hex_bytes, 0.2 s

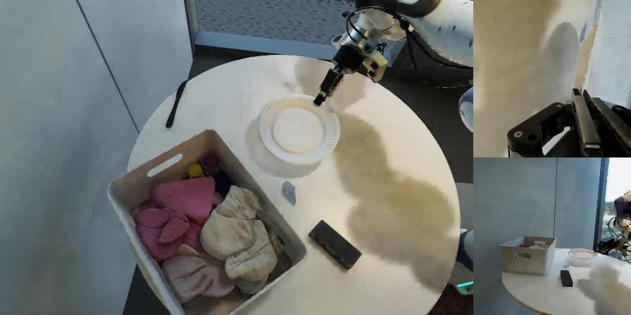R 237 787 597, -56 47 -68, -30 -88 -36, 6. Camera 865, 0 88 47, 100 0 0

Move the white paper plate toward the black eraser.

98C8709057F285B7D3FEC
